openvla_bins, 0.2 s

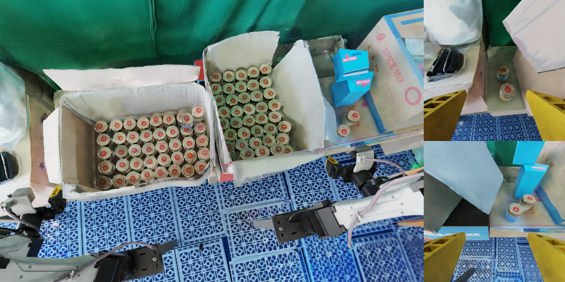R 463 54 874, -14 -65 75, 98 -20 1, 94. L -547 161 804, -15 -74 65, 99 -12 9, 94. Camera 992, 0 -32 -95

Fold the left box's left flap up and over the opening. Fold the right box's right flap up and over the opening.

126 119 133 128 129 129 255 123 113 123 127 128 126 255
